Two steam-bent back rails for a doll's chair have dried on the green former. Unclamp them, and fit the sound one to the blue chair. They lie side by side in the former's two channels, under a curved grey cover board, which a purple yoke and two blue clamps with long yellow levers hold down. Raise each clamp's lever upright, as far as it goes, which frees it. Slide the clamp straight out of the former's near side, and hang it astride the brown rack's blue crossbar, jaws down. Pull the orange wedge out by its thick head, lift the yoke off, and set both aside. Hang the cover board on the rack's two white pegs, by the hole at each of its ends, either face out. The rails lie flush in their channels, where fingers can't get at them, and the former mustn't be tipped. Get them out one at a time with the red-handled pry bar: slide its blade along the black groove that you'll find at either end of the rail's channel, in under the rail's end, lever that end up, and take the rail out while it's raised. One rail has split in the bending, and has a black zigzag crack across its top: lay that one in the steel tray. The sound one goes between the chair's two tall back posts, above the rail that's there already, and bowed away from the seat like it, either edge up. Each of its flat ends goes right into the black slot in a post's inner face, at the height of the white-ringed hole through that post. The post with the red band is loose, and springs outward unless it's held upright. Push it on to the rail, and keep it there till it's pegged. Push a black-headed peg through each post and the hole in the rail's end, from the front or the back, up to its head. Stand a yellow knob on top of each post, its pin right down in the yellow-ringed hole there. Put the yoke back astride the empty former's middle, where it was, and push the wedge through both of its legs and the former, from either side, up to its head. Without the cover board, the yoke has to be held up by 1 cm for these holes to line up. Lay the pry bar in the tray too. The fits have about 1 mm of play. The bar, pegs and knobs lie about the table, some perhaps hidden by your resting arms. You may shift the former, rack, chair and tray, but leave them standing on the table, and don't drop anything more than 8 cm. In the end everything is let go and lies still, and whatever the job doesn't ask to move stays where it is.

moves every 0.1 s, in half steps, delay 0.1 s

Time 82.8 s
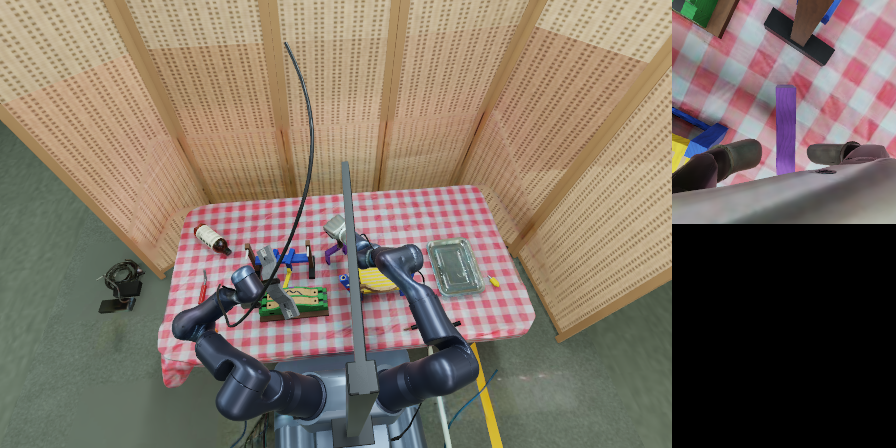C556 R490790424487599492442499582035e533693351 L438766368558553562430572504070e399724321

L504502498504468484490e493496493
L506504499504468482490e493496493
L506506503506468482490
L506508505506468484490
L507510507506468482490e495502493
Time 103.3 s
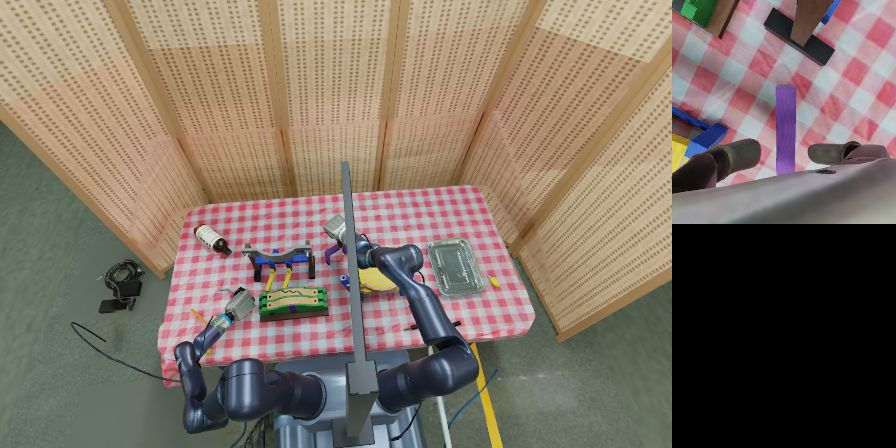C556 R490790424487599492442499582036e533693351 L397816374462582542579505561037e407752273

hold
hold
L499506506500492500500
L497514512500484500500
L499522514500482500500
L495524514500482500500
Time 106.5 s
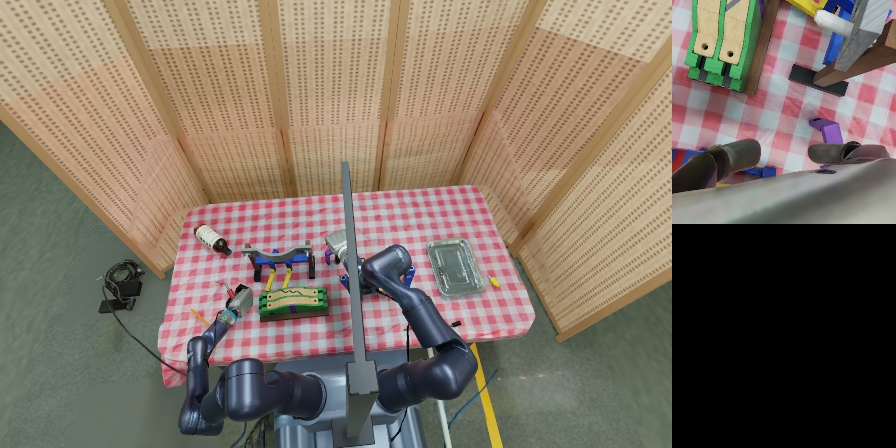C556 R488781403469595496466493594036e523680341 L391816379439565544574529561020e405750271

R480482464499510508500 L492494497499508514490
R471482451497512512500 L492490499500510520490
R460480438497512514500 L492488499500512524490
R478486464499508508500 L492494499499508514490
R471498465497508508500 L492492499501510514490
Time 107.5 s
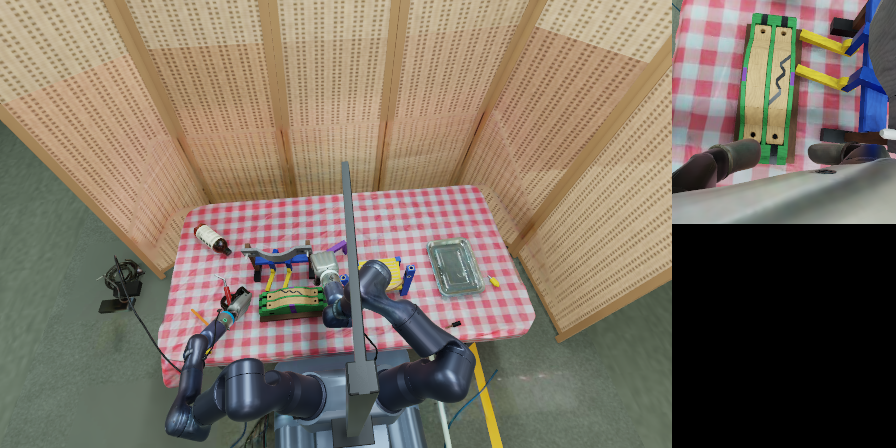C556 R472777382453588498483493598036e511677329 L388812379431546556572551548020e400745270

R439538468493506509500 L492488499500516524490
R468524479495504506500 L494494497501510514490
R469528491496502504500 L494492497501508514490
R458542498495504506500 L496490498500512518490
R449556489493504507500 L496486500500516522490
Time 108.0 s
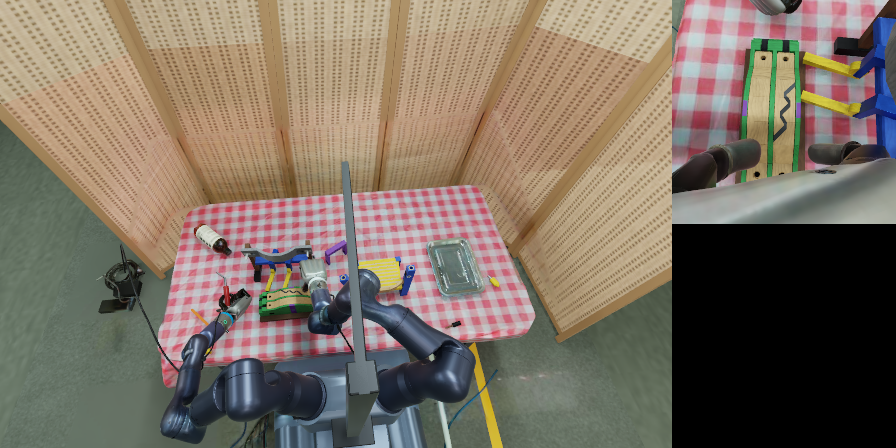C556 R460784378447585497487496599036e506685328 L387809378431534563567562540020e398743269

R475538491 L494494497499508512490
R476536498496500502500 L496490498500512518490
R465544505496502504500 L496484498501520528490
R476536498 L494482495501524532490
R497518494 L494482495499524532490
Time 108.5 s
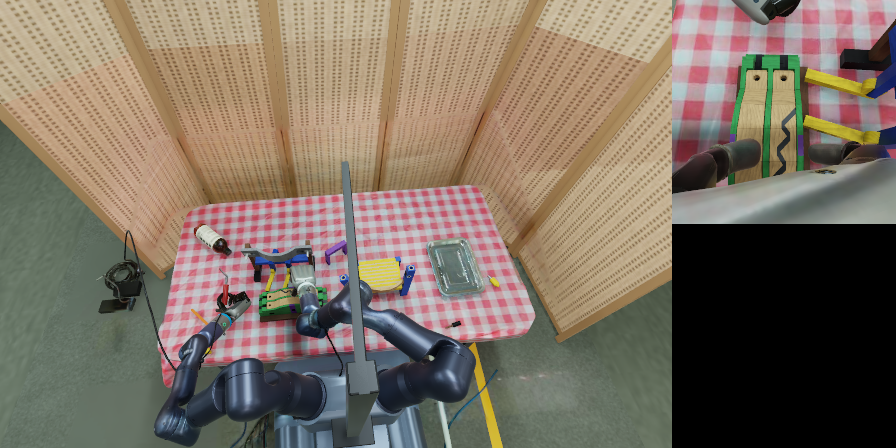C556 R451794378444583495489499599036e502696328 L387806378435520573559574531020e396740268

L496484496499524530490
L498482498501526532490
L498486496499526530490
L500486496499526530490
L503486494501526530490e497492494
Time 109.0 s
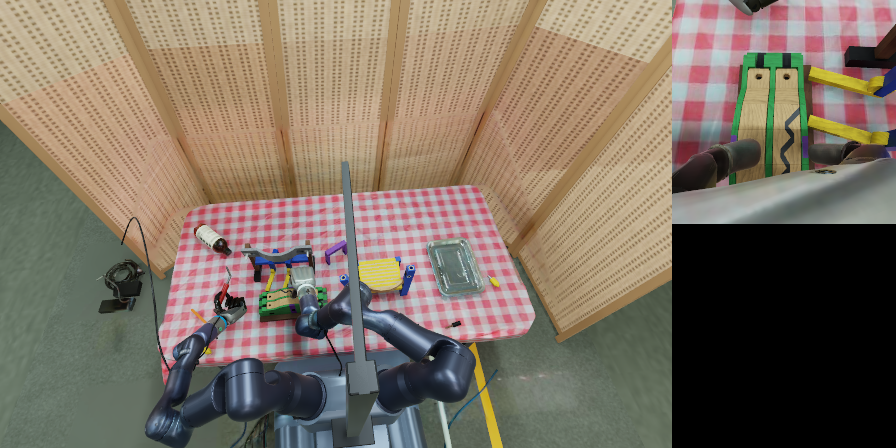C556 R451795377444583495489499599036e502698328 L387802377450504587542589520020e393736267

L505486494501526530490e497492492
L500488496501526528490
L502486498501528530490
L500488496499524528490
L504490496501526528490
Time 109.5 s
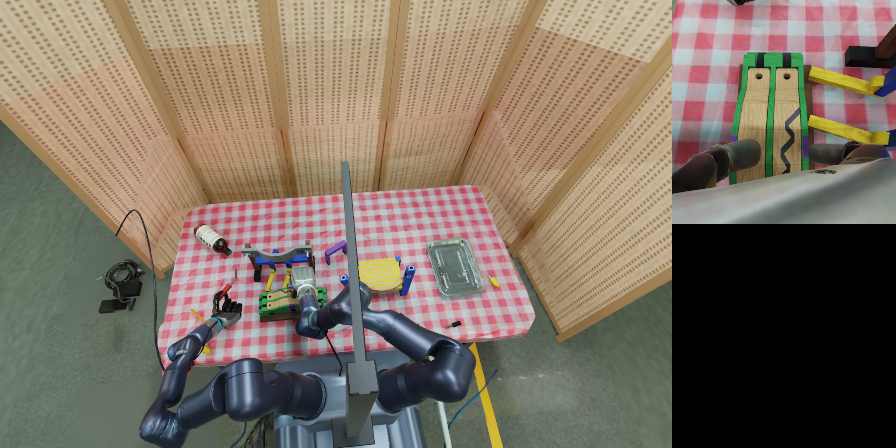C556 R451795377444583495489499599036e502698328 L388798376474493596520597513020e392733266

L506492497501528528490
L504494496499526528490
L504494496499526528490
L510492499501528528490
L510494501501528528490
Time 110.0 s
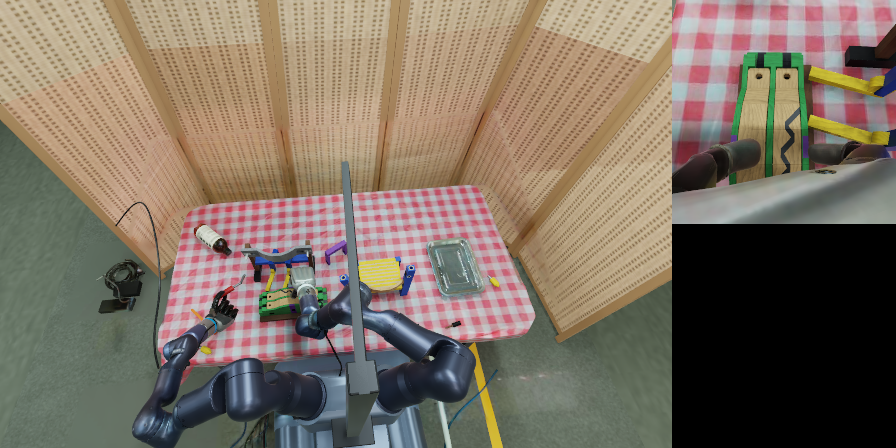C556 R451795377444583495489499599036e502698328 L390796375501489599497599511020e390729266

L508494501501528528490
L508496501501530528490
L508496501501528526490
L506498503501528526490
L506498503501528528490
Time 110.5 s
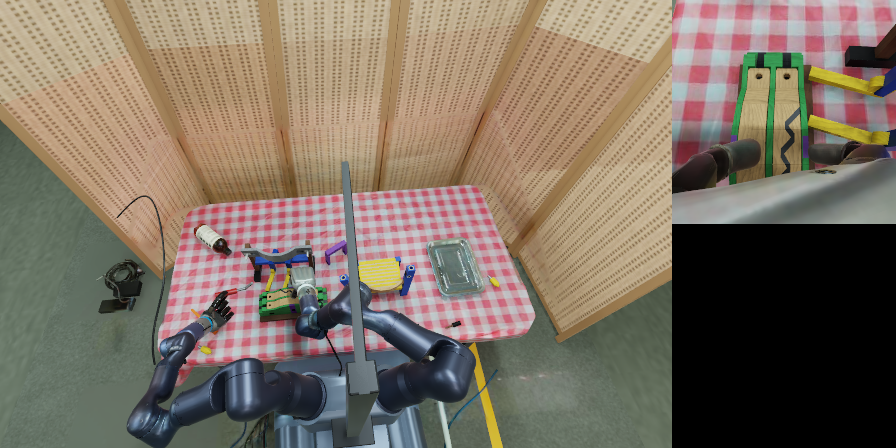C556 R451795377444583495489499599037e502698328 L392796375530492595476596516020e388726268

L504498504501526526490
L506498503501530528490
L504500504501528526490
L501500506501528526490
L501500506501528528490
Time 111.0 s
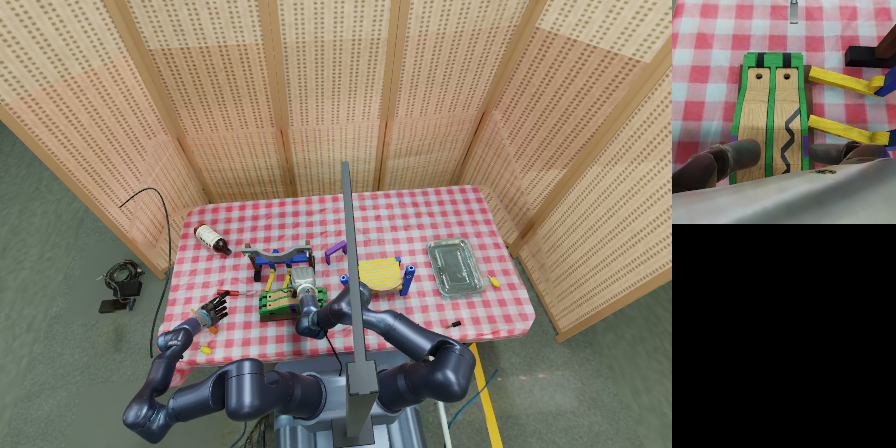C556 R451795377444583495490499599037e502698328 L394796375555502584458587526019e386723271

L501498508503528528490
L501500508503530528490
L499500510501528526490
L497498514501526526490
L496496516501526528490
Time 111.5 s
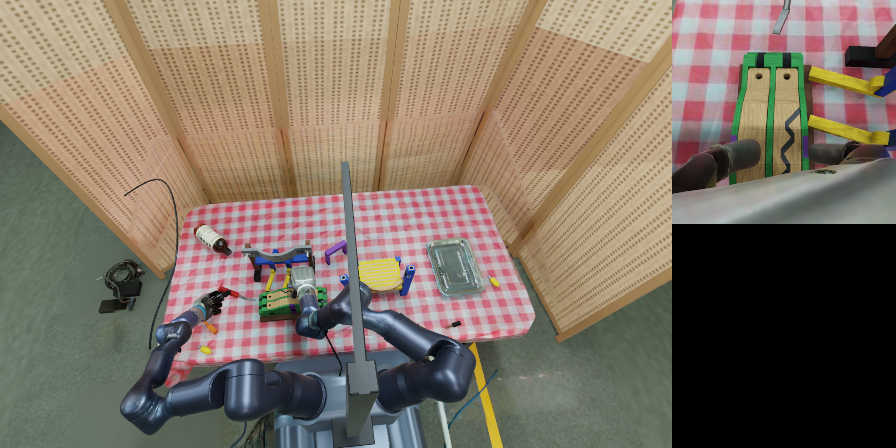C556 R451795377444583495490499599037e502698328 L394796376572517567446575540019e384720275

L505500515502518518490
L511502513501508508490
L513506509500504504490
L515506508500506504490
L513506507
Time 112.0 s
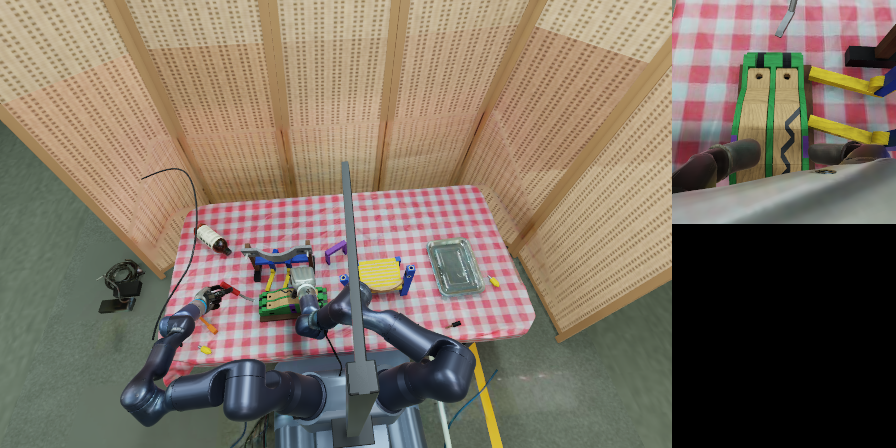C556 R451795377444583495490499599037e502698328 L395796379577525559443568546019e384719279

L513506507500502502490
L513506507500504504490
L512504505
L506500505
L504500502
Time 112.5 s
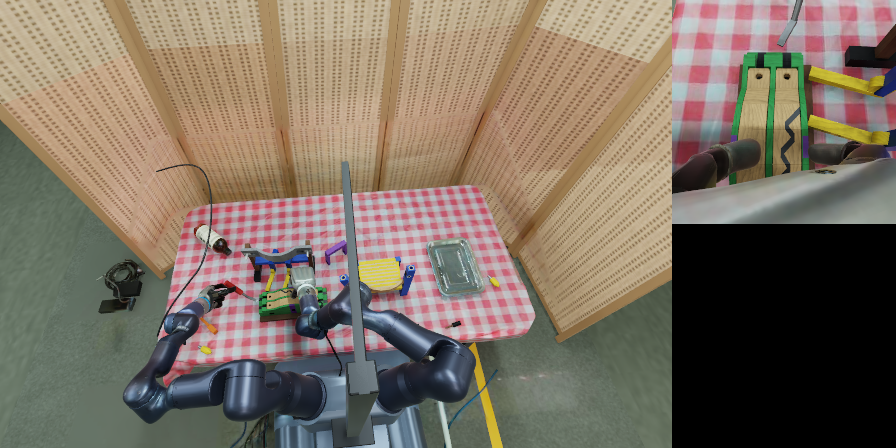C556 R451795377444583495490499599037e502698328 L398797380578527557442566547019e384721280

Le502510496
hold
hold
hold
hold
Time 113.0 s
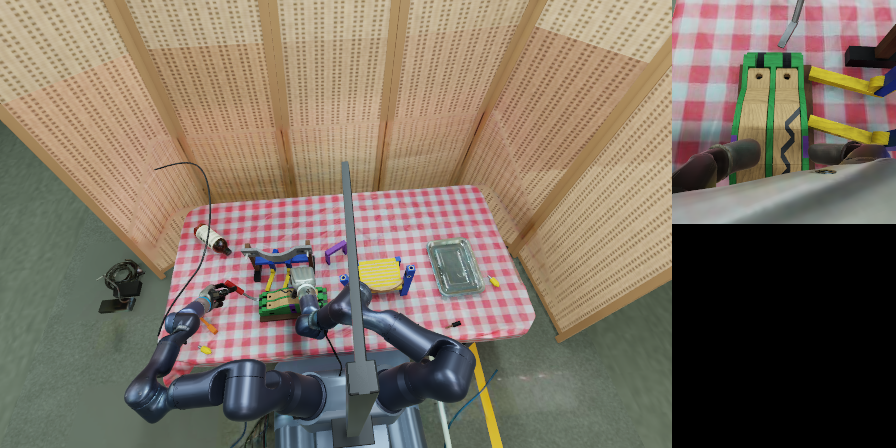C556 R451795377444583495490499599037e502698328 L398797380578527557442567548019e384722281

L504504502498498498490
L507504507496498496490
L511504509497500494490
L513502509499500494490
L511504507
L511504507
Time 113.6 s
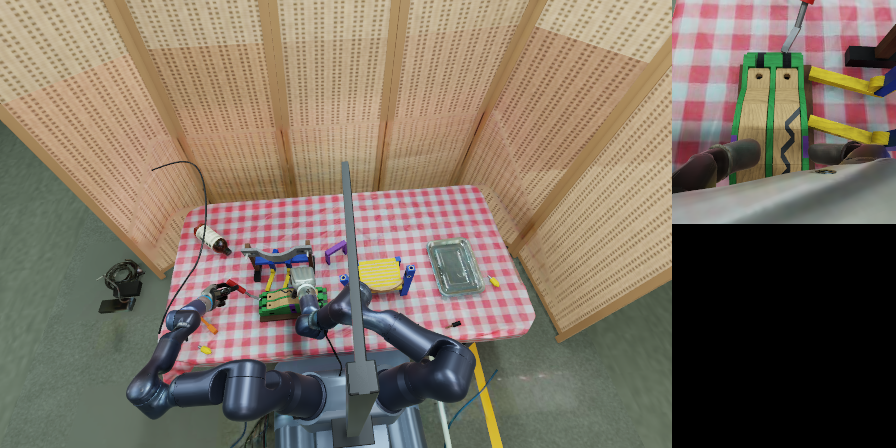C556 R451795377444583495490499599037e502698328 L400798382578525557444569546019e385722282

L510502503498498500490
L508502499498494502490
L507502491500488502490
L504504484502480504490
L504504482502478504490
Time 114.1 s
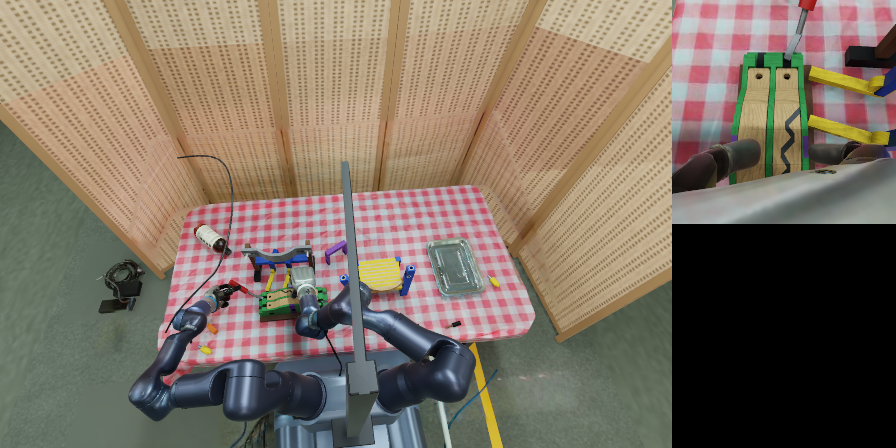C556 R451795377444583495490499599037e502698328 L401799381573525564441570540019e386725281

L504502482502478504490
L504502480500476504490
L506502480500476504490
L506504480500478504490
L506504480500476502490
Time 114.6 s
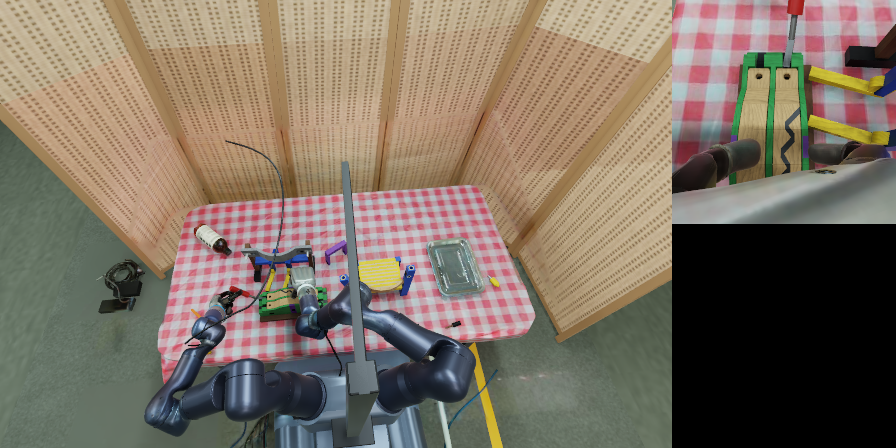C556 R451795377444583495490499599037e502698328 L403799377557526578432568527019e392736273

L510504483500480502490
L515504487500484502490
L525504494498492500490
L530502499
L524502502
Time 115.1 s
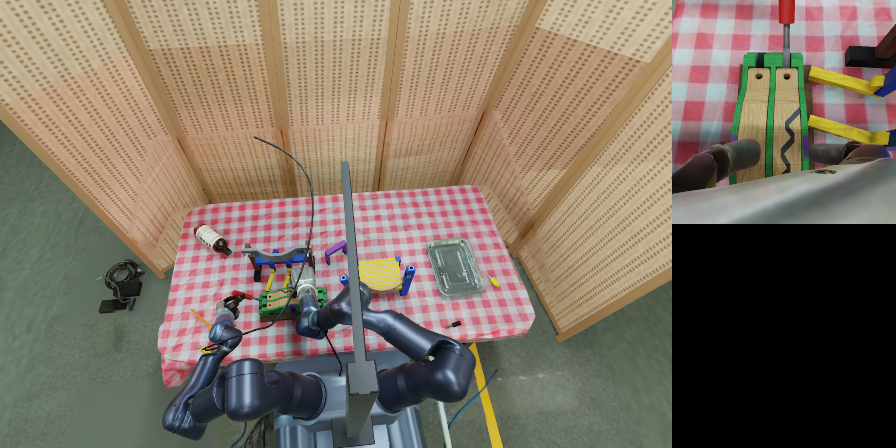C556 R451795377444583495490499599037e502698328 L407800374546527585429568517019e398744271

L508504501501502488490
L494508499502500476490
L482508496503498470490
L484508498503498468490e471460485
L488504499502498480490e480472494
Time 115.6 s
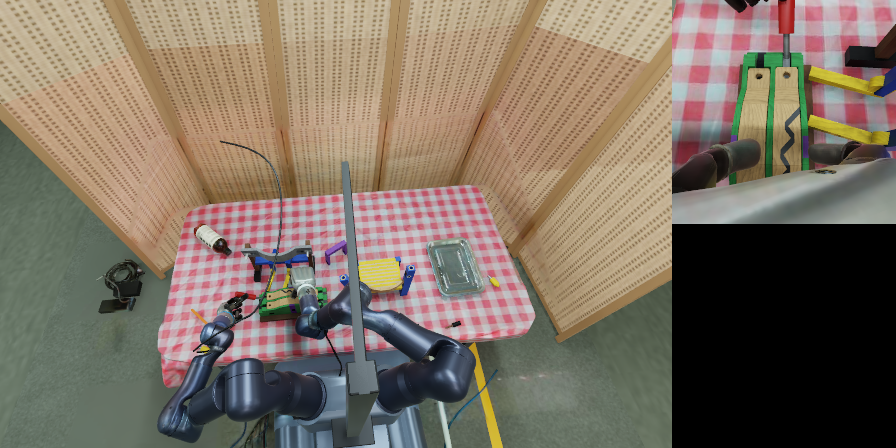C556 R451795377444583495490499599037e502698328 L408801374550517585441579519019e396741270

L492502499502500480490
L494504499503500472490
L486506499503498468490
L490506501503498466490
L494506501501496468490
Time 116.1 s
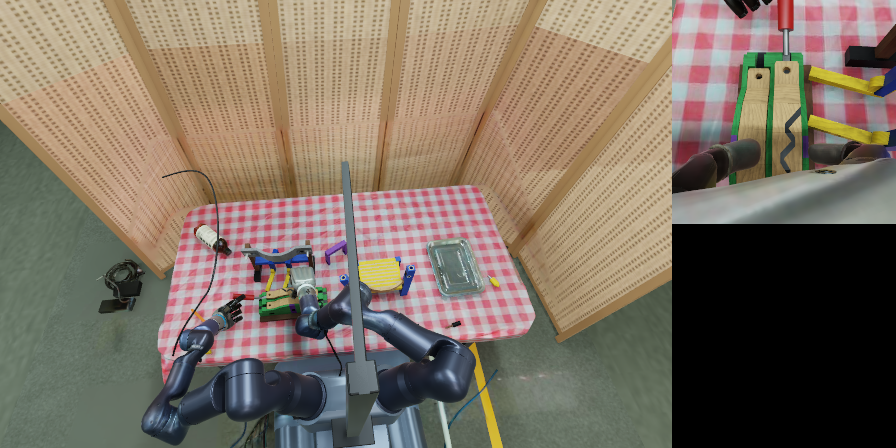C556 R451795377444583495490499599037e502698328 L406803374553503584461589521019e392734269

L496504502501496472490
L500500504502498484490
L502498504501496492490
L504498504
L502498502
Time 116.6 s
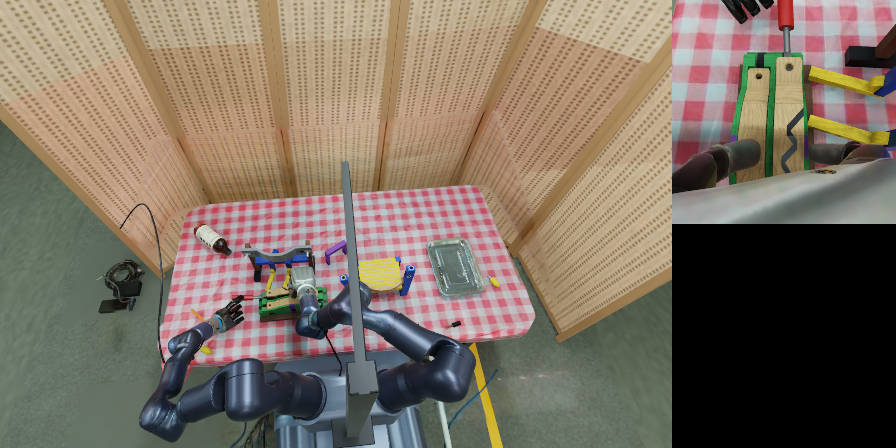C556 R451795377444583495490499599037e502698328 L405804374552495585474594521019e390733271

hold
hold
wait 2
R494510501
R488522503500502502500
R486528499
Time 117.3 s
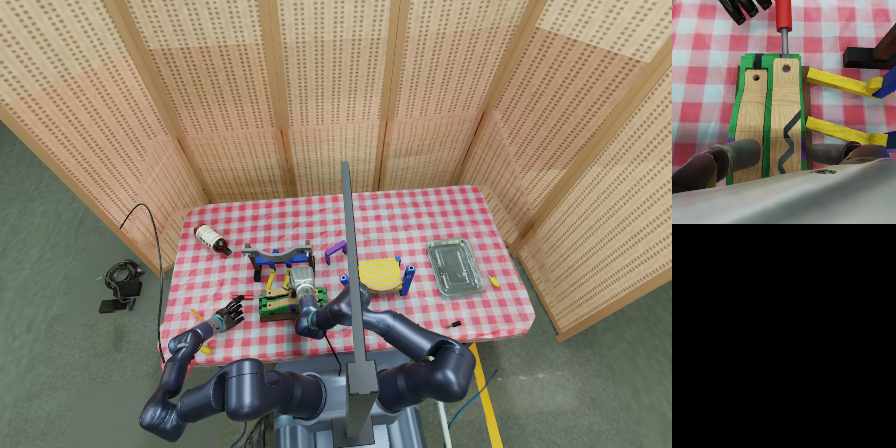C556 R450796378444582495490499599037e502699327 L405804374552495585474594521019e391733271

R486528495
R492514497500500500461
R498506496500500500461
R500502498500500500480
R500502498500500500480
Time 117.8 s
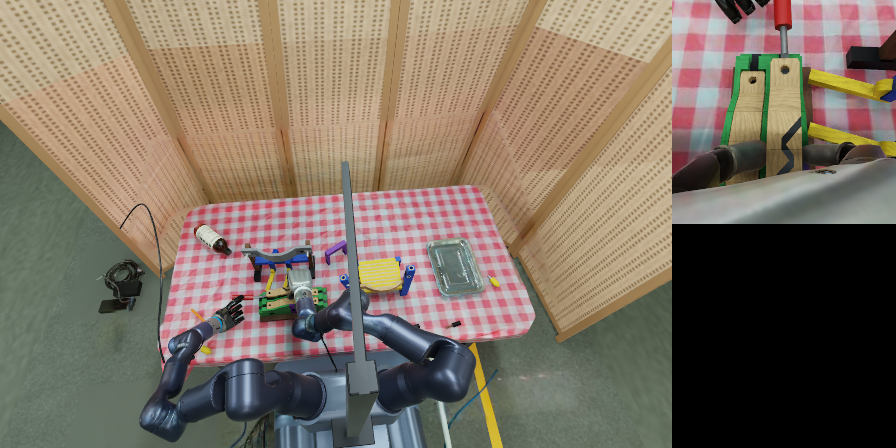C556 R448800378443582495490499600025e501704326 L405804374552495585474594522019e391733271

R500502500500500500480
R500490500
R500476498
R500468500
R500468502
R498480502
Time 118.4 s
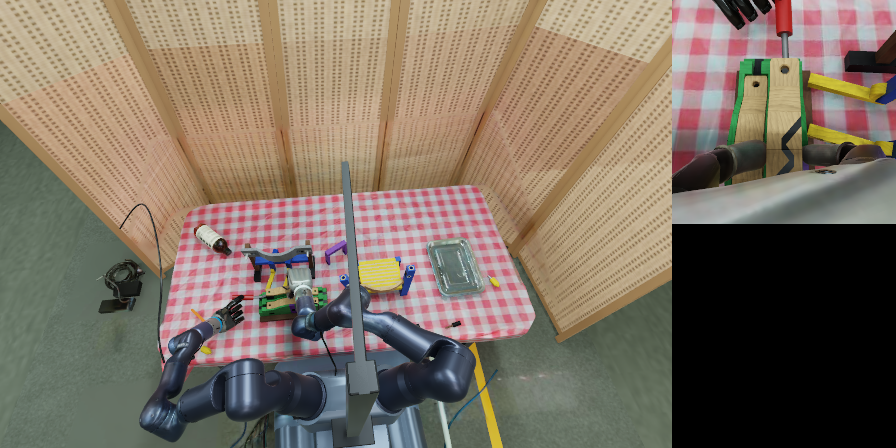C556 R448796377443582495491499600025e502701327 L405804374552495585474594522019e391733271

R498490502
hold
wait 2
R521480506 L488494501497502510490
R543462514504498500490 L478486500496504520490
R536464520506498499490 L480488500496506520490
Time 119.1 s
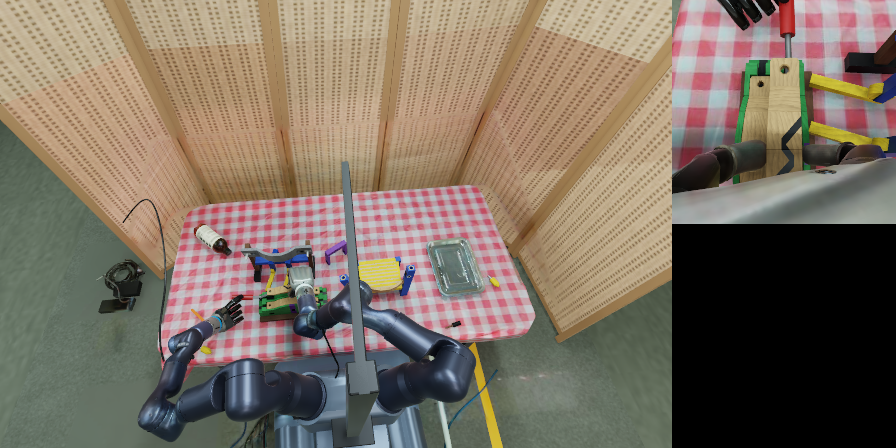C556 R451793377443582495490499600025e503696328 L404802374551497586471594521019e390731271

R538464520 L484494496496508520490
R549462517504500500490 L482492494494510523490
R560454528508500501490 L478490496493510525490
R534472518 L486496497496508518490
R536474520 L490498495499512514490
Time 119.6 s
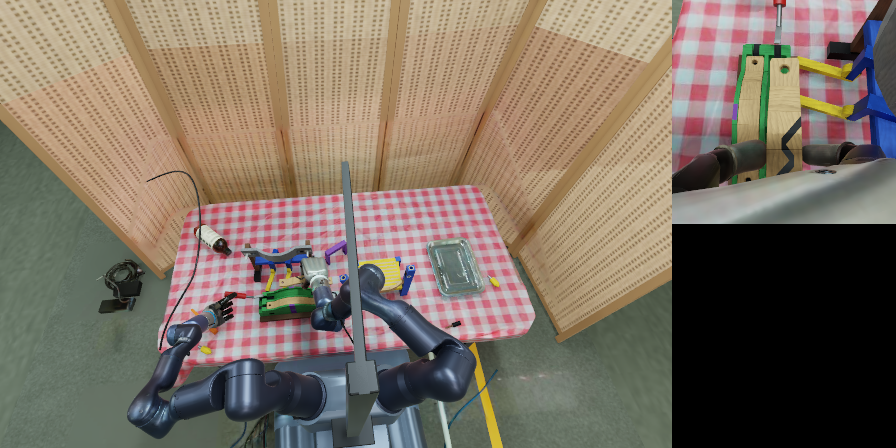C556 R463783382444583498489495599025e510686333 L399799374556509583456588520019e387725273

R551472517502500498490 L492496495498516516490
R566464527506504499490 L488494497498518518490
R538476518 L492498497499512514490
R538480518 L492498497499510512490
R552478519502500500490 L497500494500518516490
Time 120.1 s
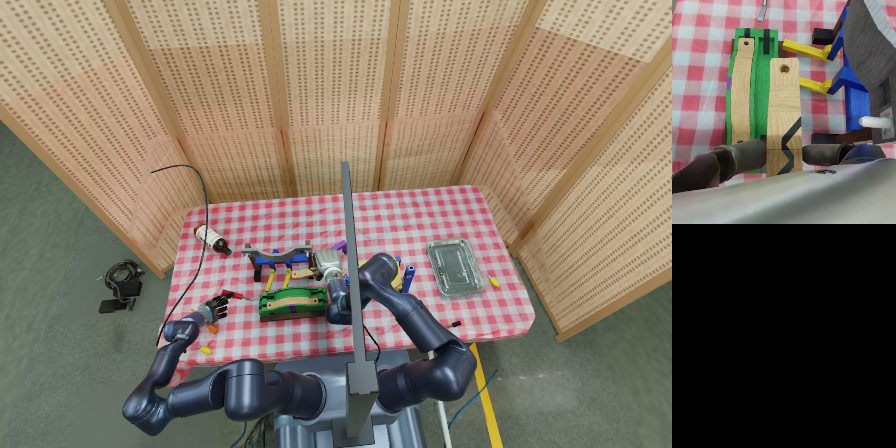C556 R474777386444583500490493599025e517680337 L397798374564516575448582526019e385722274

R569474529504504498490 L494498495500520518490
R542482520 L496500496499510510490
R540486518504502500490 L502500496499512510490
R554488520504502500490 L509502495501518514490
R573486529504506498490 L508502497503522514490
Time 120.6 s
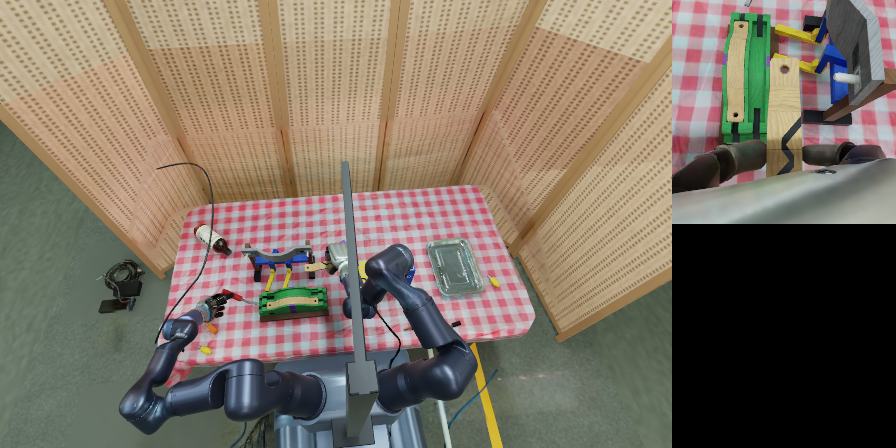C556 R486773390445583503491491599025e525676340 L397797373571523566443575534019e384720275

R544490519 L504504496501514510490
R544494519502504500490 L502504496499508506490
R556496520500504500490 L507506493499512508490
R576496528502508498490 L509504495501514508490
R545498517 L506502497501510506490
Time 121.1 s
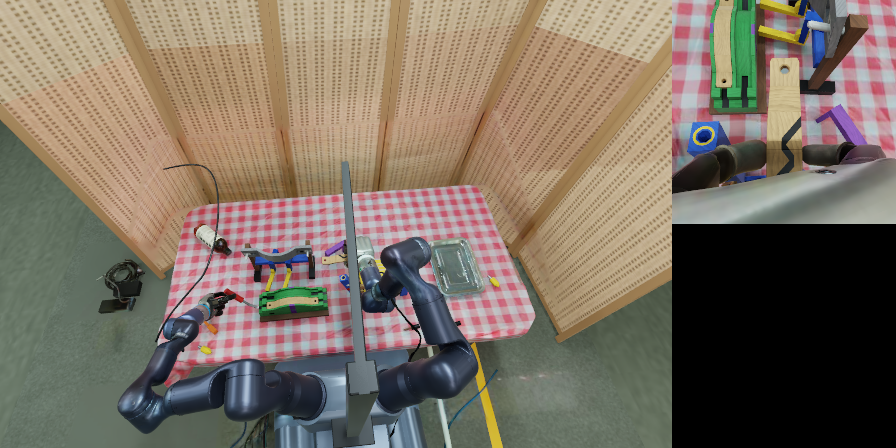C556 R501771395445584507495489599025e534674344 L399797373577528557442570543019e384719275

R543502516500506500490
R554504521500506500490 L498504496
R574508525500510500490 L498504496
R547506515 L496504496
R547510515500506500490 L498504498
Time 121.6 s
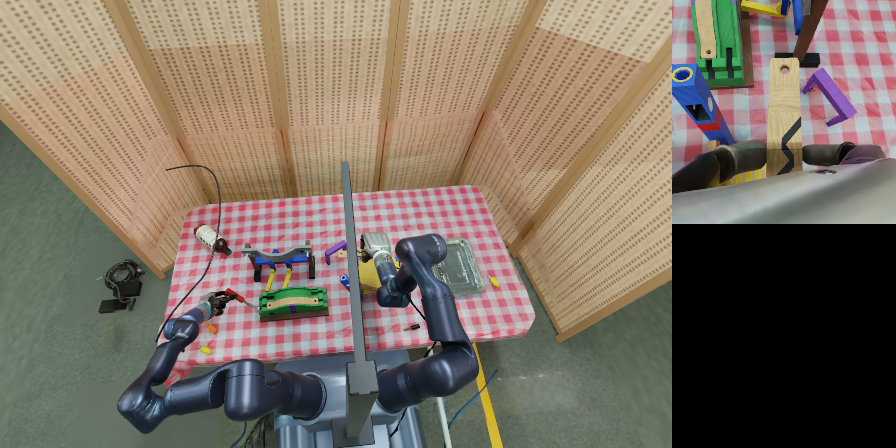C556 R514772400446584510501489599025e543675347 L400797373578529555443568545019e384718276

R555512518500508500490 L498502498
R574516523500512498490
R545508517500506500490
R545514515500508500490
R555518518500510500490
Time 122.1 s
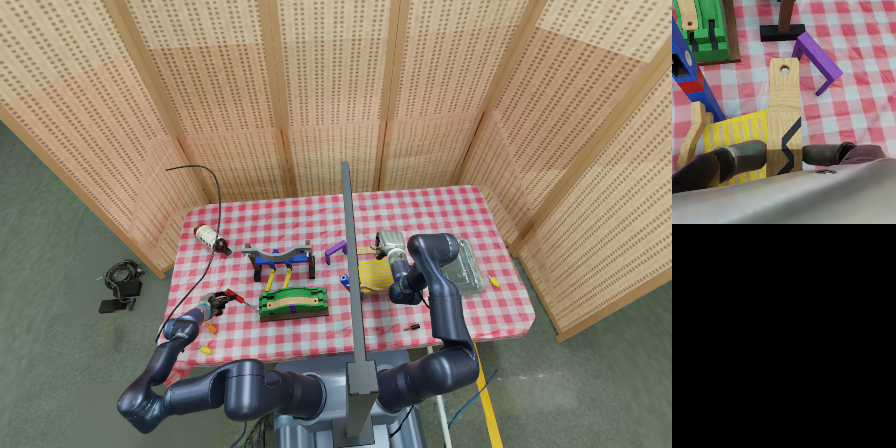C556 R527775404447584514507489599025e550677349 L400797373578530555442568545019e384718276

R572524519498514498490
R543516512498508500490
R543516512498508500490
R555522516498510500490
R573528517496516500490
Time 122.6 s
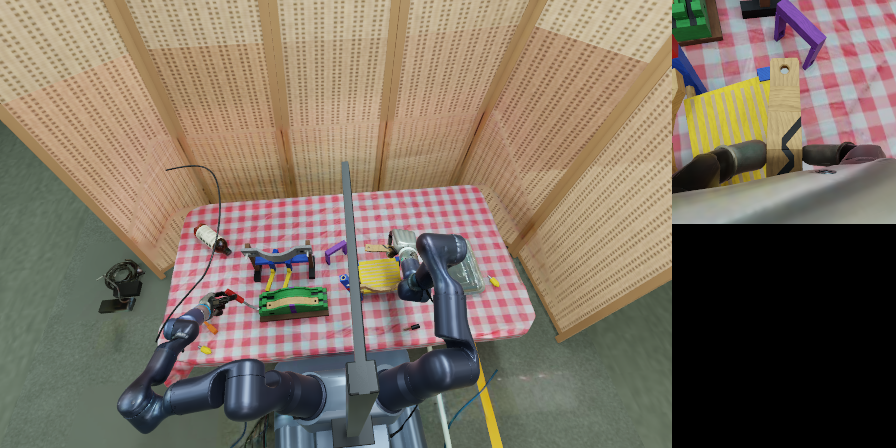C556 R540779408449584517516490598025e556681350 L400797373578530555442568545019e384718276

R543520510498510500490
R541520508498510500490
R553526511496512500490
R569532513494516499490
R544522506496510500490
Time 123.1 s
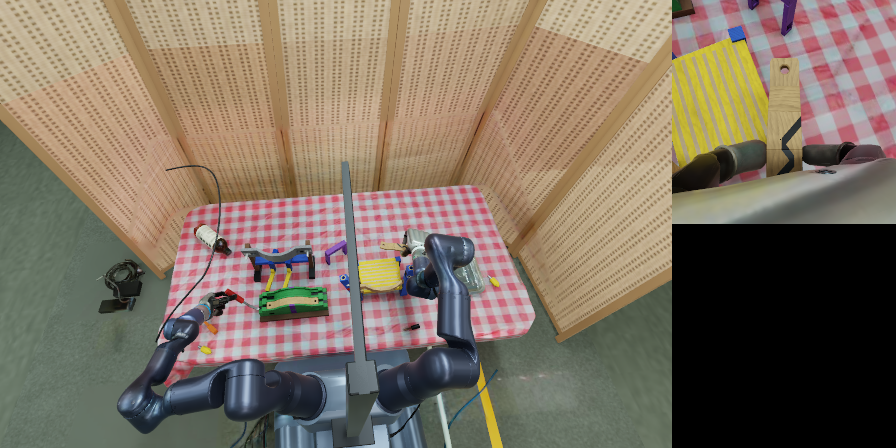C556 R553785412451585521526492596025e561684352 L400797373578530555442568545019e384718276

R544524506496510500490
R553530509496514500490
R569536509494518497490
R544524504496512500490
R544522504496512500490
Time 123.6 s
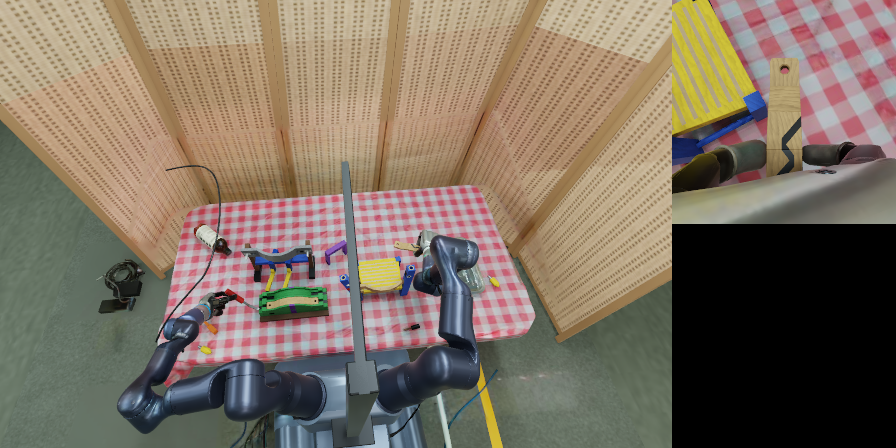C556 R566791415454586524537494593025e565689352 L400797373578530555442568545019e384718276

R554530507494514497490
R568536507494518497490
R542524500496512500490
R544524498494512499490
R556528506494516497490
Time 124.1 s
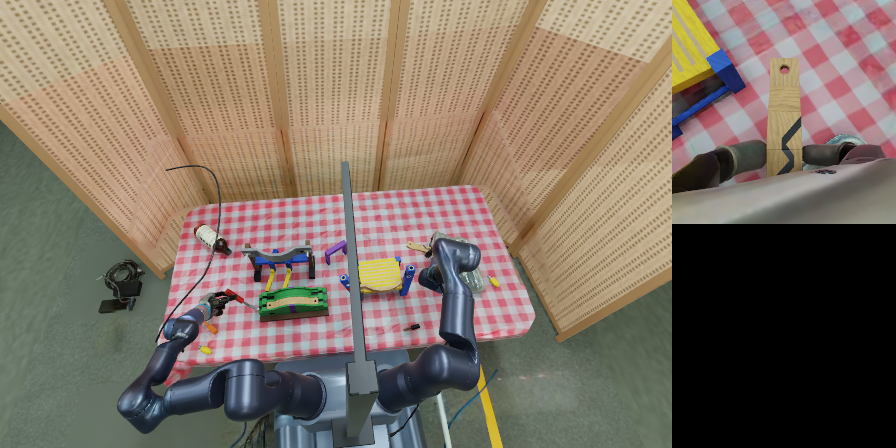C556 R578797416458587526548497588025e568693353 L400797373578530555442568545019e384718276

R570534505492522497490
R540526498494514499490
R542524498494514499490
R550526501494516499490
R554524499494518499490
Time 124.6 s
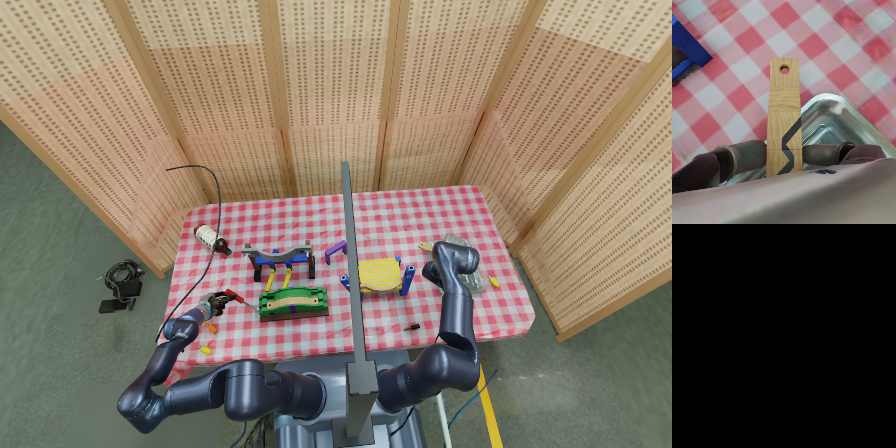C556 R591803418463589527559500581025e568698353 L400797373578530555442568545019e384718276

R543524496494514499490
R524514496496508500490
R520512496496506500490
R522510498498506498490
R524510498498508498490
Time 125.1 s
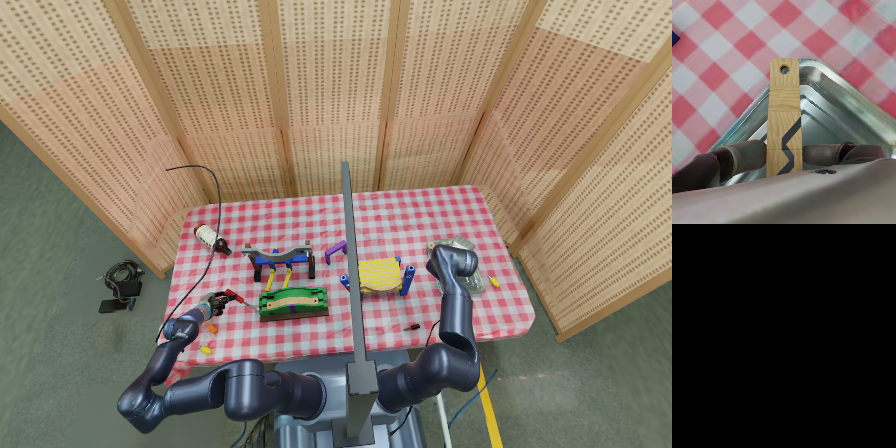C556 R599806418467590527566502575025e569702353 L400797373578530555442568545019e384718276

R518510498496506500490
R514508499
R514508497498504500490
R515508495498506500490
R512506499
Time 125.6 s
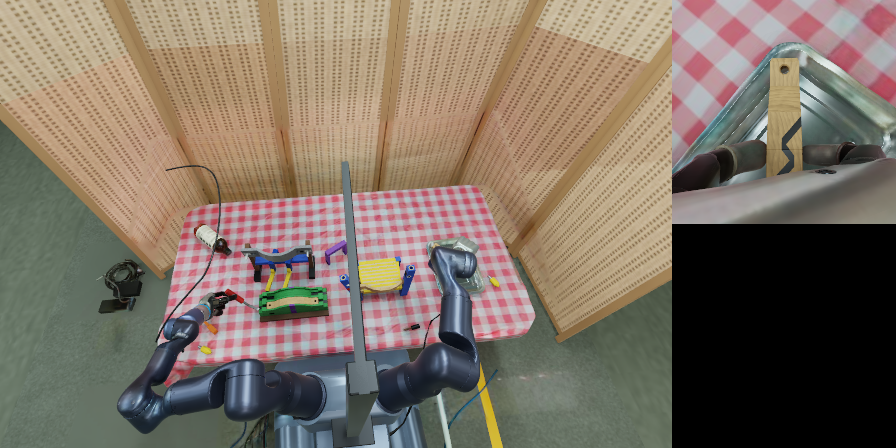C556 R603808418468591527570503572025e569704353 L400797373578530555442568545019e384718276

R510506499498504500490
R506504497
hold
hold
hold
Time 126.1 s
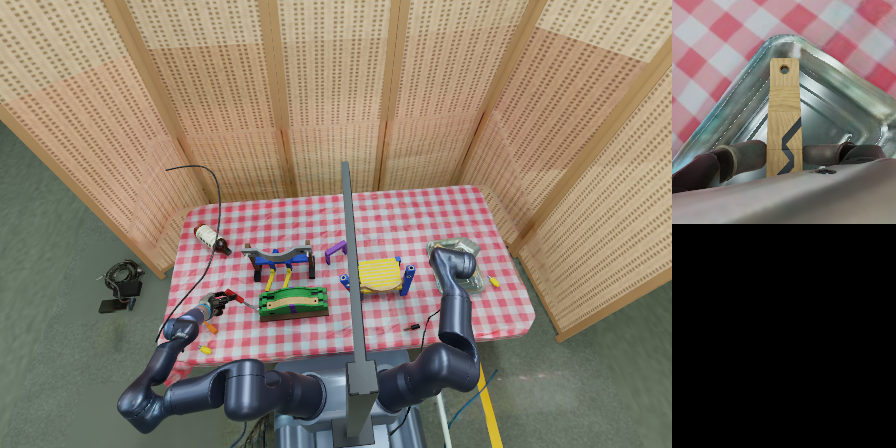C556 R605809418469591527571503570025e569705353 L400797373578530555442568545019e384718276

hold
R502514504
R501526506
R500530500
R500526498500502500490
R502516500
R502514500
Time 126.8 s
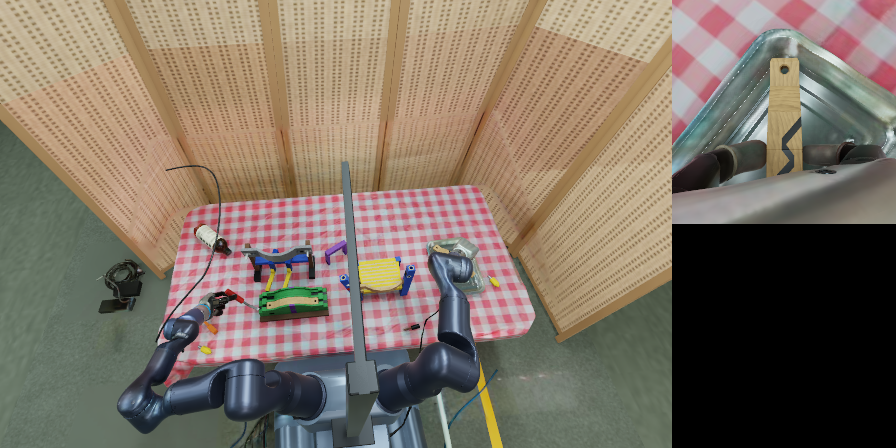C556 R605814419469591528572503570025e568710353 L400797373578530555442568545019e384718276

R502514500
R498518498
R498518498
R500514500
R502508498498502500521
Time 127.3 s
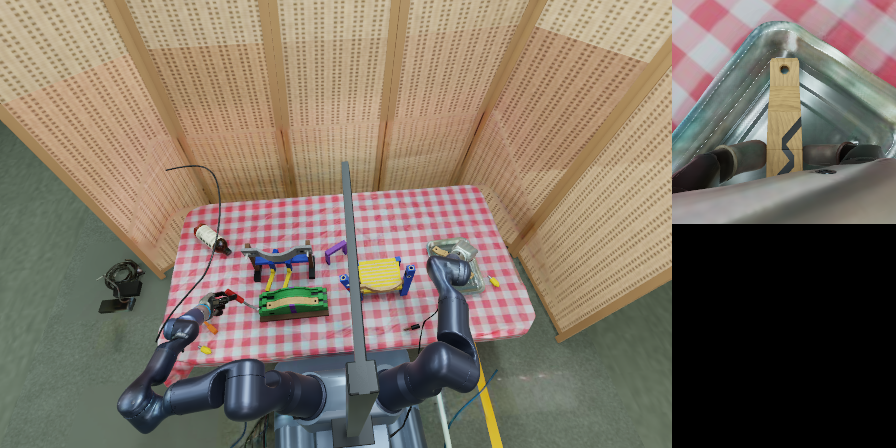C556 R605817420470591528572503570025e568714353 L400797373578530555442568545019e384718276

R500504496498502500521
R498504496500500502517
R498502500500500500505
hold
hold
